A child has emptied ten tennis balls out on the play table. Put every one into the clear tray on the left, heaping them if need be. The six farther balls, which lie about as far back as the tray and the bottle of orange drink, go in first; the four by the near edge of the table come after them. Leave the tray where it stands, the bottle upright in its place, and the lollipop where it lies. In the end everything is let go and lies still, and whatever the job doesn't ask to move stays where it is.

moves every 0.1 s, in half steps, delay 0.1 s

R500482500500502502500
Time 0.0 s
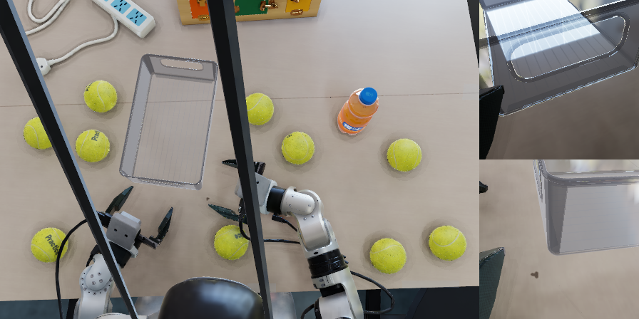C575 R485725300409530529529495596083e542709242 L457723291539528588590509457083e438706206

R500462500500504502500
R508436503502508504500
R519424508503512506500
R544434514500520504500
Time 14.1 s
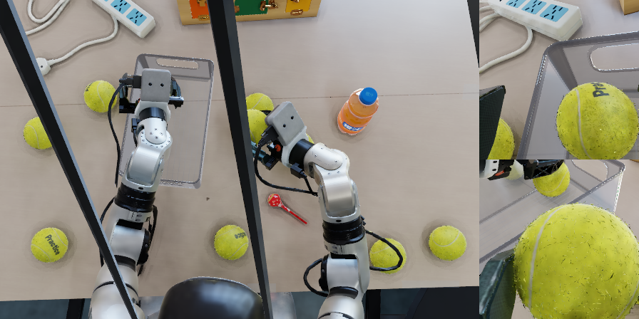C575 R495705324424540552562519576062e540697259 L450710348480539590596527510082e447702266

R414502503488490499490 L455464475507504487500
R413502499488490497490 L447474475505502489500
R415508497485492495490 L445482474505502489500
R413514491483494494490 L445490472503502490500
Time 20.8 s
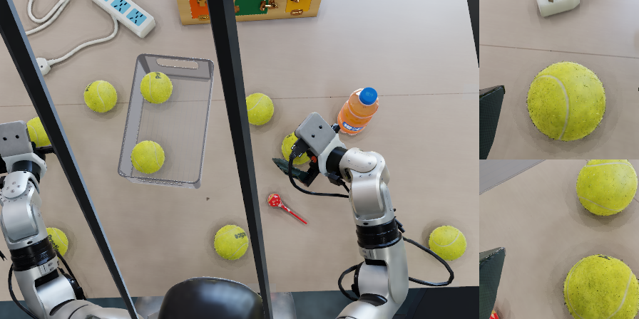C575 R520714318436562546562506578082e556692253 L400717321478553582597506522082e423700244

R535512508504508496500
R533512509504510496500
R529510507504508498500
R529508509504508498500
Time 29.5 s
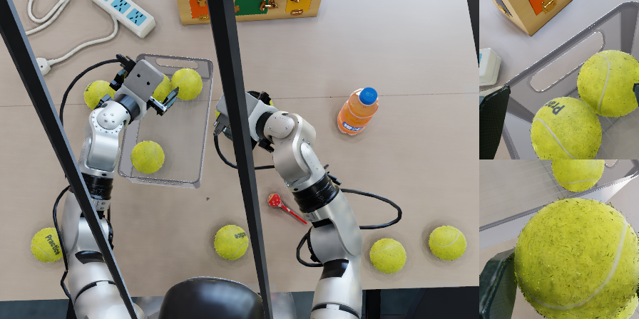C575 R487706331448571547547477585062e531681271 L455709347535551579583523449081e434691268

R436500505509498469490 L434486487491478487500
R438510502511500467490 L430490485491476487500
R440516500511502467490 L430496485491476487500
R458536504509504473490 L428502485493474487500
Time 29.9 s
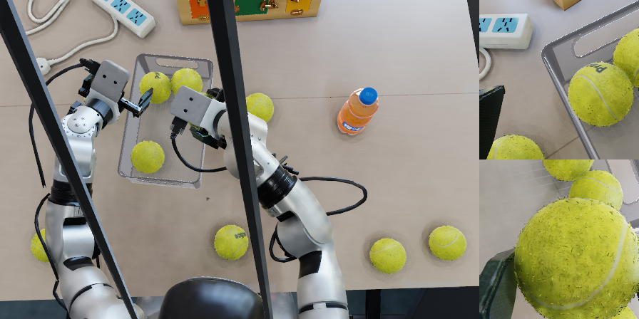C575 R475707330457576549540467585062e520677272 L443707344527553580590516459082e430691265

R475558507508506477490 L428510487491474487500
R481564508508504479490 L430514487491474489500
R489560509506502485490 L437536493491474489500
R501556512507502487490 L445560496489474489500
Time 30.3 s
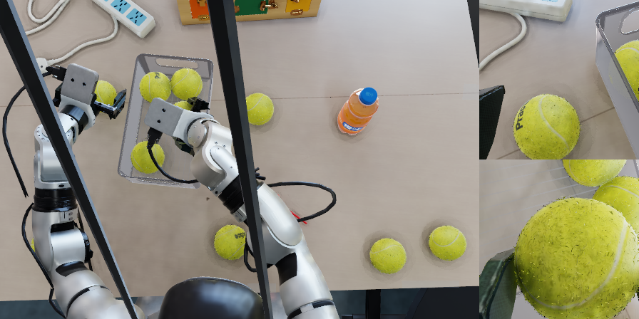C575 R470717330466579551539463584062e511677270 L431710342517556581596510473082e428691263

R503538512507500491490 L464552500493480493500
R503522508505498493490 L482530500496490496500
R503508508508498495490 L494512499
R500502504506498495514 L500506500
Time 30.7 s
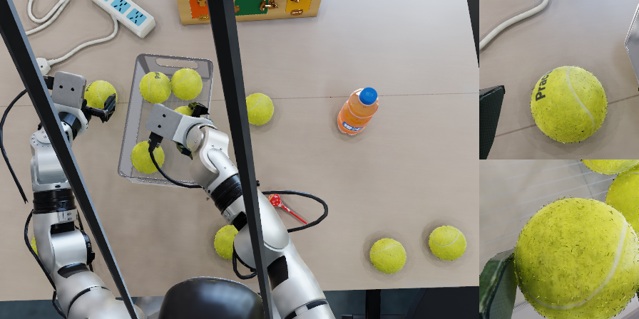C575 R470723331467579552539462584063e507677268 L426715342513557581598505481082e428692263

R498498502506498495509 L502506500
R500496502505498493506 L502506500
R498496502505496493500 L502506500
R502500502505498493500 L502504500
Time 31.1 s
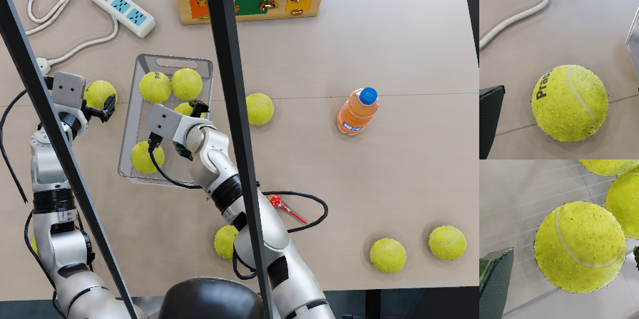C575 R470723331467579552539461583071e507677268 L426716342513558581598505481082e428692263

R502500504503498494500
R502476500502500500500
R508460497498502504500
R501452492497502508500
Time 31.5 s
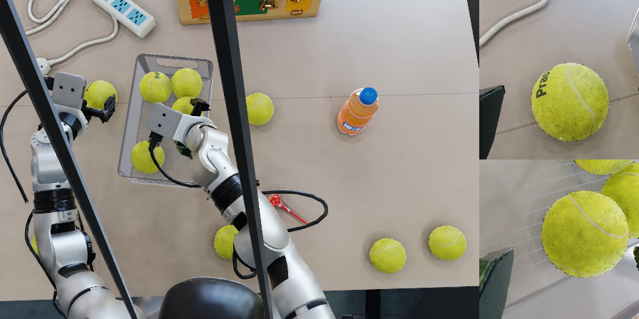C575 R472720332468578554540460582071e508676269 L426716342513558581598505481082e428692263

R495458488495500507500
R497476492494500505500
R502478498497502506500
R504480500497502508500
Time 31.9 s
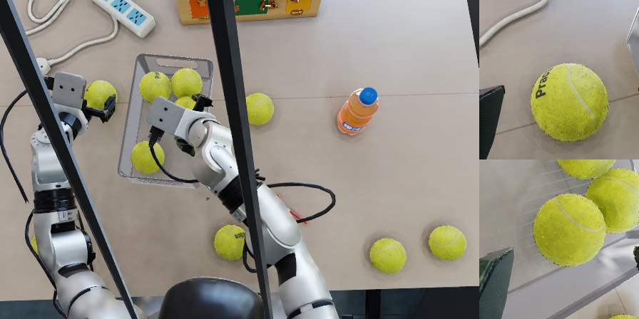C575 R472715331466578552542463583071e512677270 L426716342513558581598505481082e429692263

R506480499499502508500
R506486497497502508500
R506486497497502508500
R506484499497502508500
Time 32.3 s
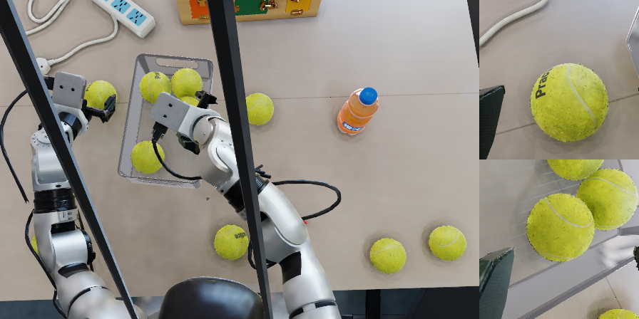C575 R474711331464577553544464582071e514677271 L426716342513558581598505481082e429692263

R506486499497502506500
R502492498497502506500
R500496498
R498496498
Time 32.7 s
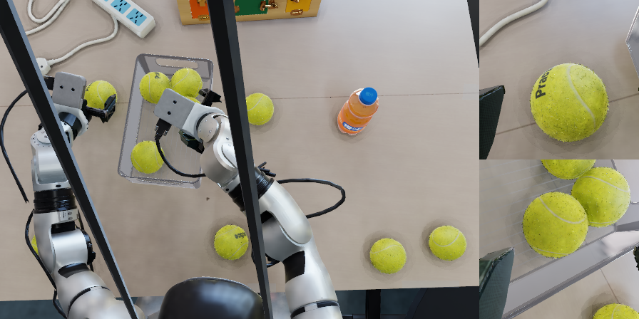C575 R474710331463577553546466582071e515676271 L426716342513558581598505481082e429692263

hold
hold
R526488495499492508500
R553476490500482516500
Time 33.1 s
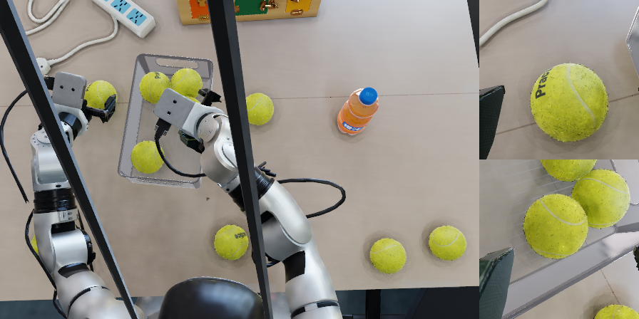C575 R478710332461576551546468583071e520678271 L426716342513558581598505481082e429692263

R543476489501482514500
R525470473503478514511
R531466467503476514511
R549464469503478514507
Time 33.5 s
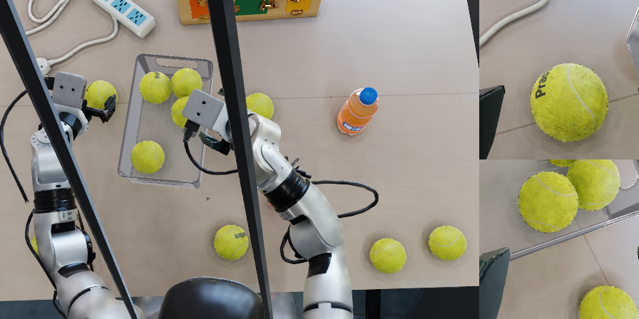C575 R487706329452573548541470586081e531681271 L426716342513558581598505481082e429692263

R542458461503480514500
R544456457503482514500
R544456457503486512500
R542456457503488510500
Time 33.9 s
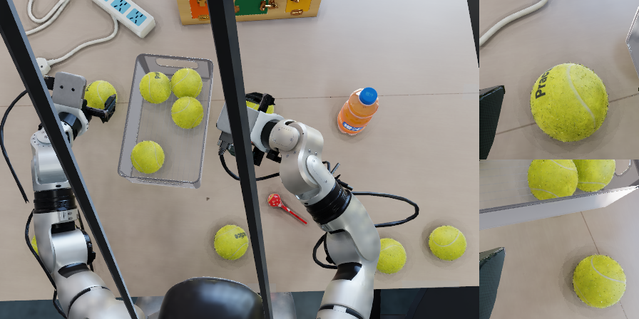C575 R497701323443570544534471589082e544682267 L426716342513558581598505481082e429692263

R536460460503490508500
R533466466501494508500
R525470473501496508500
R520476480501498506500
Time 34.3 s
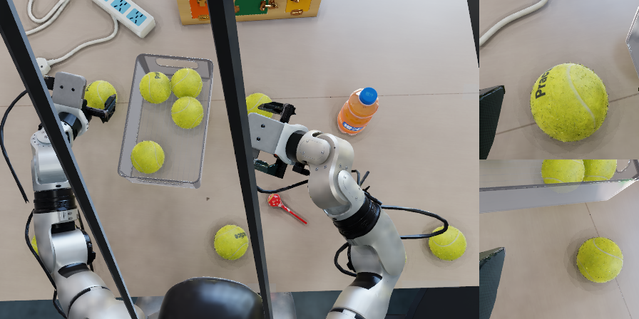C575 R503695316439568542531471591082e552681263 L426716342513558581598505481082e429692263

R518480484
R515484486
R515486488
R513486491
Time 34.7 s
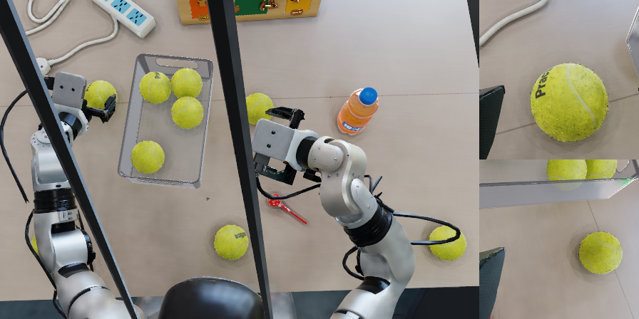C575 R505693313439567542530471591082e555681262 L426716342513558581598505481082e429692263

R515486492
R515488492498500504500
R515488492
R510490495
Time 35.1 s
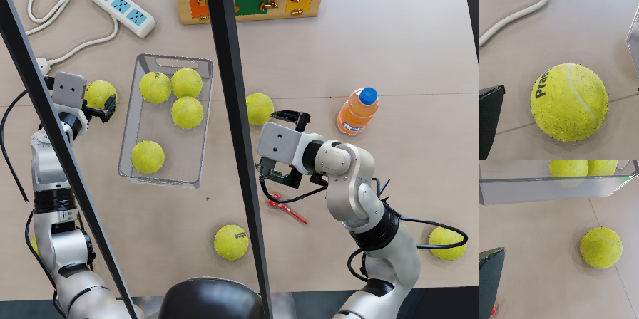C575 R507692312438567541530472591082e556680261 L426716342513558581598505481082e429692263

R506492497
R504496500
R504496502
R504496504
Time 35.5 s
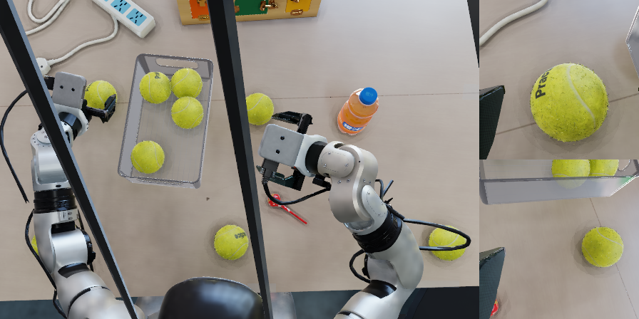C575 R507691311438567541529472591082e557680260 L426716342513558581598505481082e429692263

R504496504
R504498502
hold
hold
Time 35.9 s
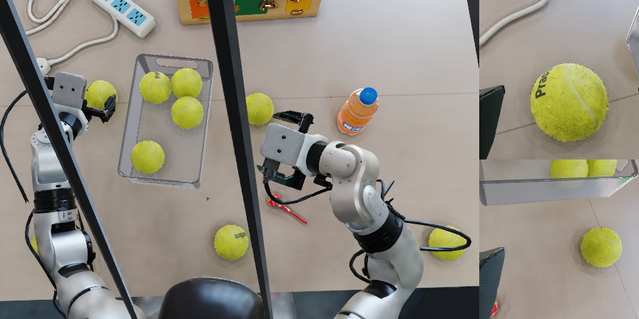C575 R508691311437566541530472591082e557680260 L426716342513558581598505481082e429692263

hold
hold
R501518526501512508500
R501536550500524516500
R501528544501520512500
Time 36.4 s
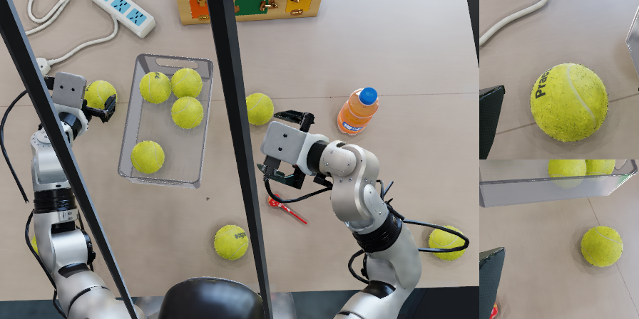C575 R508694315437564544537476590082e555682260 L426716342513558581598505481082e429692263

R505526548503524512500
R504530554501528514500
R500540560500536518500
R502542562498538516500
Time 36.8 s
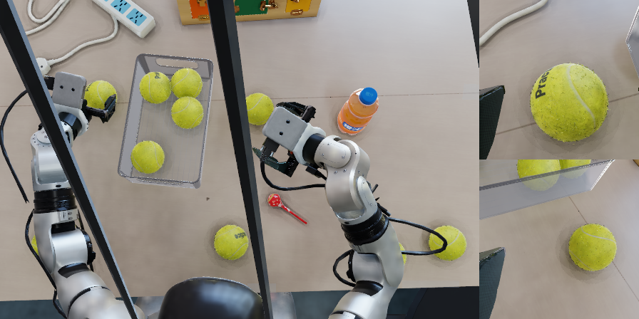C575 R508702324440558555556482581082e549689261 L426716342513558581598505481082e429692263

R502544558497540514500
R502544558495540513500
R500528536499526506500
R499526530498520502500
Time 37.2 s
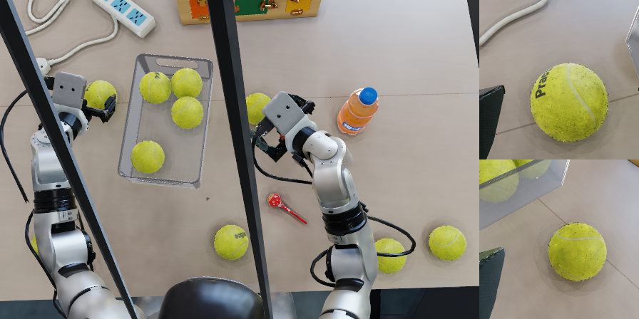C575 R509709332448557564572490568082e543693262 L426716342513558581598505481082e429692263

R495524527500518502500
R489528525496518504500
R492516521500514502500
R492514517502508500500
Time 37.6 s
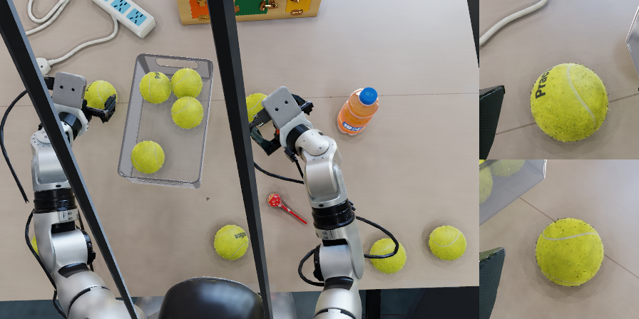C575 R509715336454558567580495560082e539695262 L426716342513558581598505481082e429692263

R490508515504504500500
R487506513504502500500
R487504511504502498500
R485502512504502498500
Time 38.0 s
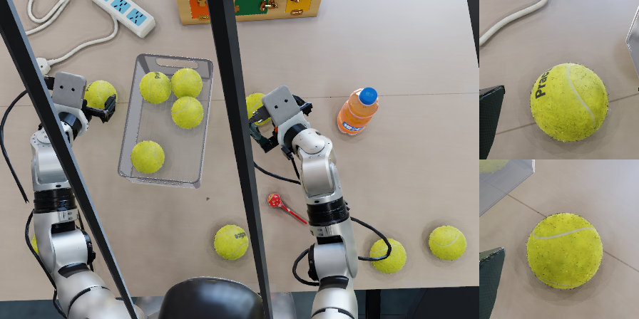C575 R509718338456558569583496556082e537695262 L426716342513558581598505481082e429692263

R485504512
R485502510504500498500
R487496507
R486490503506496497500
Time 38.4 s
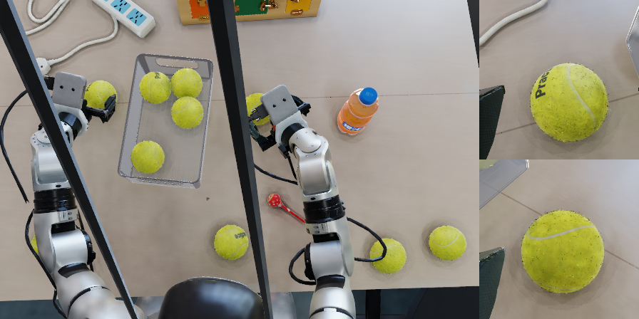C575 R509720339458559569584496554082e536695263 L426716342513558581598505481082e429692263

R486488503506496497500
R486486503506496499500
R486488501506496497500
R488490501504496498500
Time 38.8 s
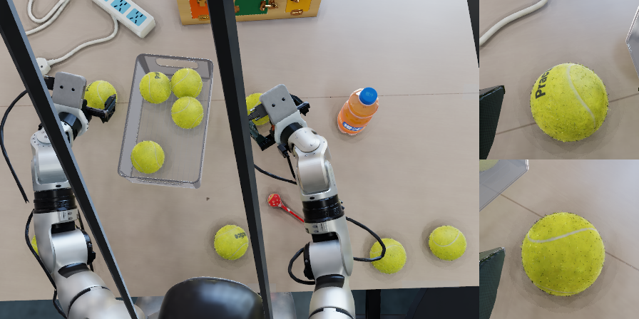C575 R508720339458558570584496554082e536695263 L426716342513558581598505481082e429692263

R490492501
R494498501
hold
hold
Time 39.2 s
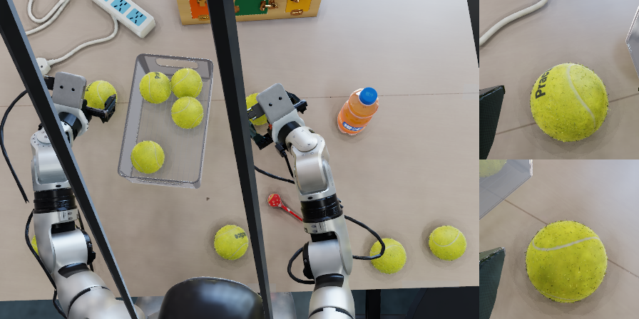C575 R507719339458558570583494555082e535695263 L426716342513558581598505481082e429693263

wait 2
R498506500 L501516506
R496512502 L501534512
R491538513 L500552518
R490564521 L498562520
R492562519 L496554517
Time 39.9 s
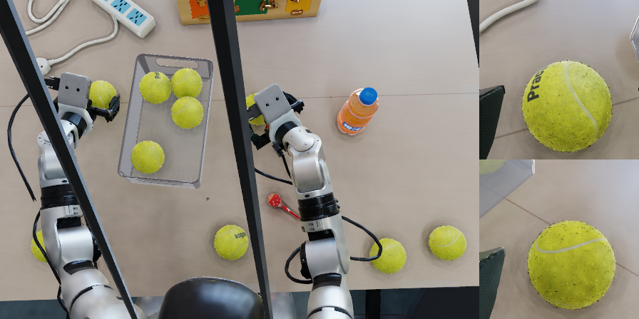C575 R505724341457558569583495556082e533694264 L427723345513557581598504481082e432693265

R499548514 L493542509
R501534510 L494530505
R503520506502502500462 L498518502498500504462
R504510502500502500462 L500510500498500504462
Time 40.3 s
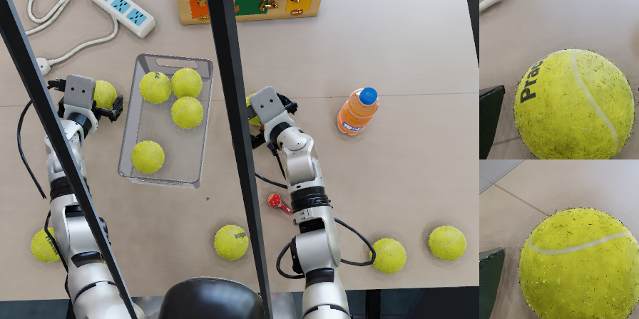C575 R504731343457558570583494556065e530692266 L426729347512558581598505482065e435692269

R502500502502502500477 L500504498500500502476
R502502500500502500483 L502502498500500502483
R502500500500500502483 L502502498500502502483
R500500500500500502483 L500504500498500502483
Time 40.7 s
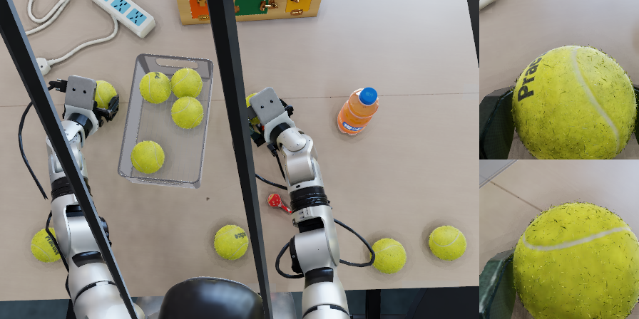C575 R505731343458558570583493555062e530692266 L426729347512558581598506482062e435692269

R500482500500498502490 L500486500500504500490
R502466502500496502490 L500468500
R492438497500490504490 L508434499504510498490
R485420494503486506490 L516408500506514495490
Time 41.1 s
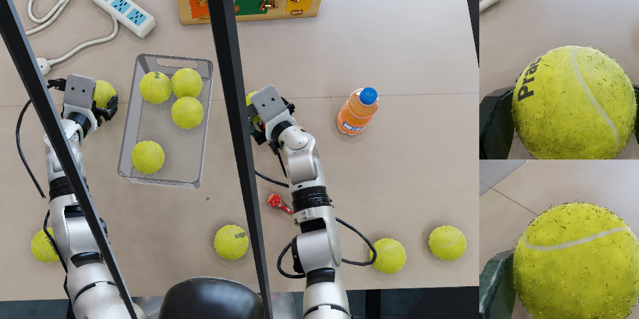C575 R505727343456557569582494557062e531692266 L426725346514558580598506479062e434691268

R481434494502488504490 L522422500506514495490
R483462496502492502490 L524450499504510496490
R488482497 L522466502504508496490
R492486497500496502490 L514472501504506498490
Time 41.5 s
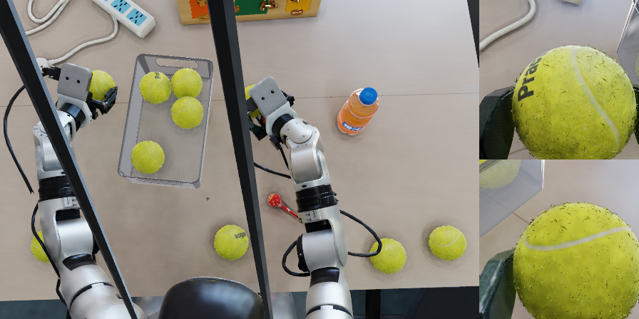C575 R503719342452556568579494561062e533691266 L430715346520557580596504473062e431689267

R492486499 L510474501
R492486499 L510472501504504498490
R494486501502498502490 L508476501
R494486499 L508474501504504498490
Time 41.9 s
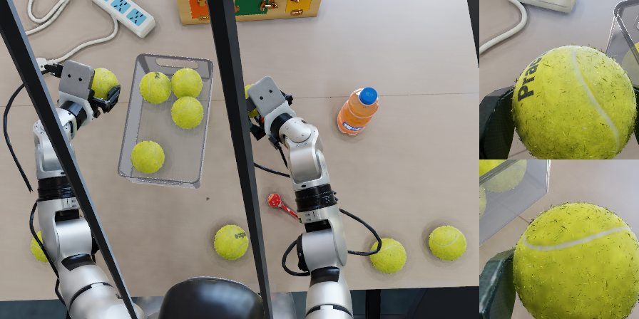C575 R502717342451556567579495562062e533691266 L432712346522556579596503471062e431689267

R494490499 L506478503504504498490
R496494498 L502484502
L500488502
L498490502
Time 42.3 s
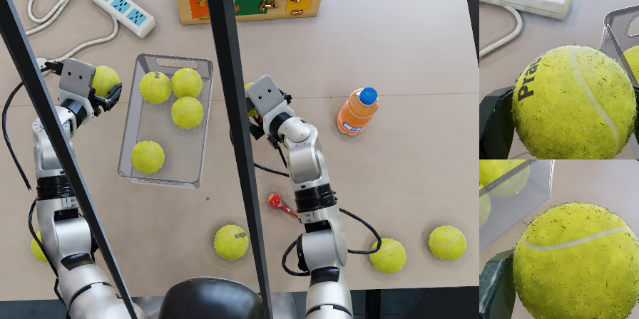C575 R501717342451555567578495562062e533691266 L433711346524556579595503469062e431688267

L498490502
L498490502
L498492500
L498496500
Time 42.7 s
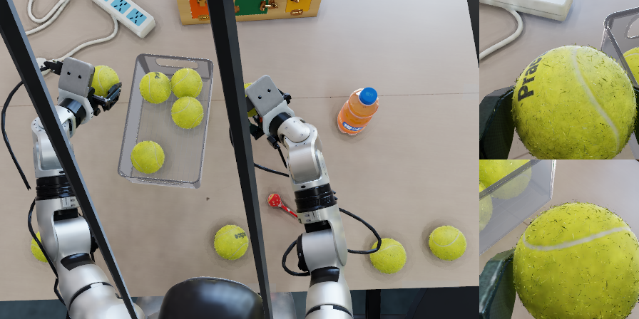C575 R501716342450555567578495562062e533691266 L433711346524556580595503469062e431688267

L500496500
hold
hold
hold
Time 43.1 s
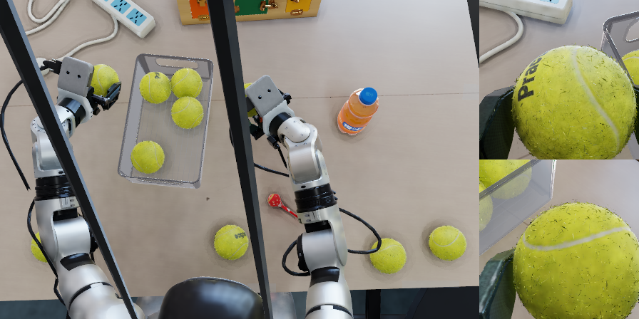C575 R501716342450555567578495562062e533691266 L433710346524555580595503469062e430688267

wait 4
L510492497499506508490
L521486494495514515490
L537480486492524523490
L544474483491530529490
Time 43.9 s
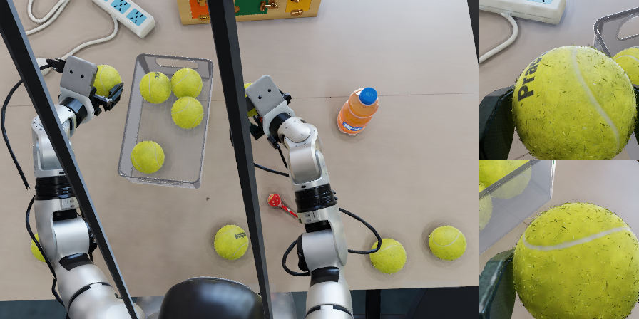C575 R501716342450555567578495562062e533691266 L436708345527558577592507462062e430687267

L548476479489534533490
L550482477487534533490
L547494473487532533490
L545502471488530535490
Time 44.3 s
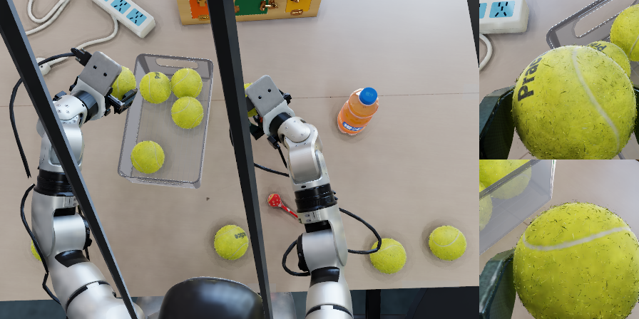C575 R501716342450555567578495562062e533691266 L445703341531567567579520443062e430682269

L545514471488528535490
L543520471486528536490
L535538470486526536490
L529548471486524536490
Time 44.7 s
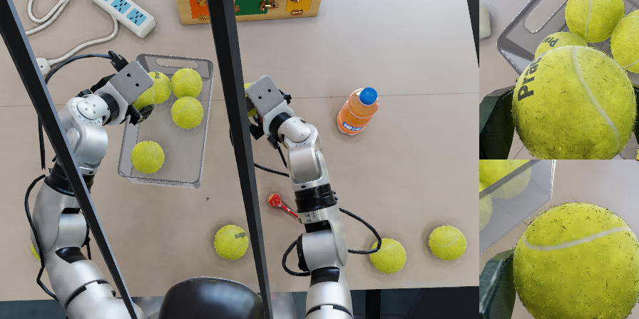C575 R501716342450555567578495562062e533691266 L454707335528579555562529427062e431681270

L520564480489518527490
L513574489492510519490
L504566498497506512490
L496548504501500508490
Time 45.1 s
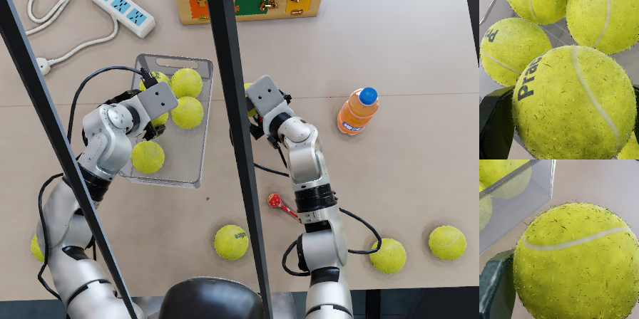C575 R501716342450555567578495562062e533691266 L458719331523586547550531419062e432683271

L495536509503498506490
L495524509
L495516509
R496496498500496500490 L495506507502498502514
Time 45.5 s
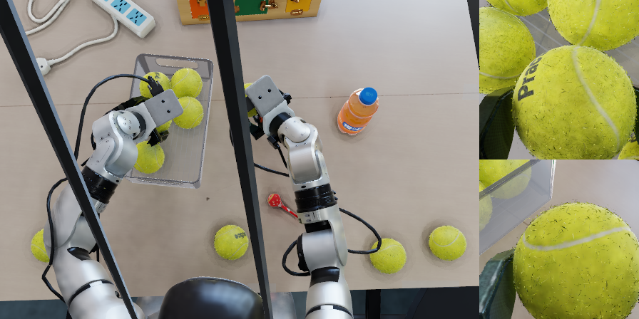C575 R501716342450555567578495562062e533691266 L458724332521586547550532419062e433686270

R492494497500494498490 L494502505502498502509
R472484487497482492490 L494482503504498498505
R453472477495470488490 L494462503507498491500
R445466470494464485490 L487440493510498483500
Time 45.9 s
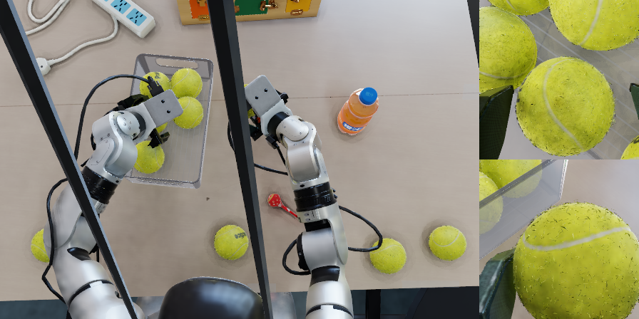C575 R495713339444558559569494572062e532688268 L456721332523584549550533420070e431685268

R446470465494466483490 L482428484514496476500
R463482474495476486490 L489442487512498481500
R461482472495476486490 L482446480512496479512
R452480465494470485490 L467450471509492475512
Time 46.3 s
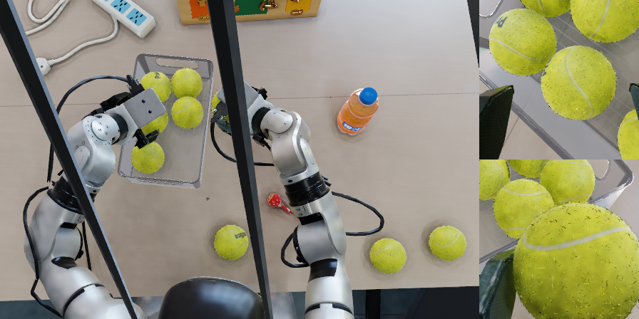C575 R488709334440564548557492582062e530684270 L454713329530579554555532422075e425684263

R443484456494464481490 L450452461509488473507
R441492452492464481490 L453450459511490473500
R444506450492466479490 L451458457512488477500
R446516449492466479490 L449460455512486479500
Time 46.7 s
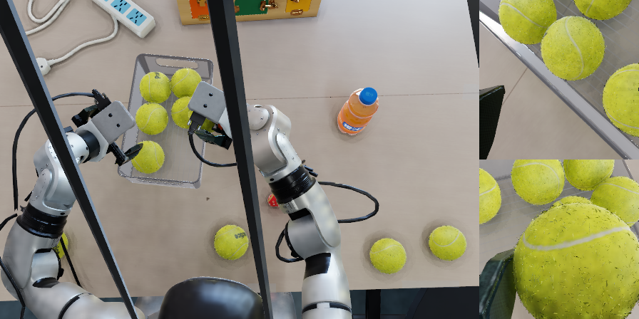C575 R475707325438573530533490594062e525679272 L443708318537573558565524428082e418685251

R455538454492470481490 L447470453510484481500
R464552462492474483490 L445476452508482485500
R468558467494478485490 L445480452507482487500
R480556482497486488490 L446486449505482487500
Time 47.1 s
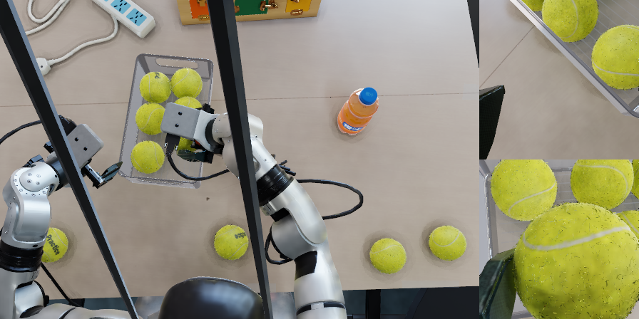C575 R468714317441579517517492598062e520678271 L435707309538569561573519434082e415687240

R487554495499494494490 L446492443503482490500
R494554501500498496490 L446494443503482492500
R498542502 L445498439502482496500
R502530504 L445500437500480498500
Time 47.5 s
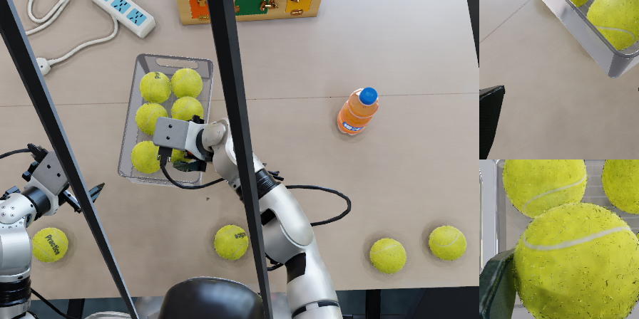C575 R466723316442581514513493599062e516680270 L427708296536567564580512442082e415689226

R502522504 L447502437498480498500
R502516500500500498514 L449504435496482498500
R502510500500500498509 L449506433494482501500
R504482500500500504506 L450508427492480501500
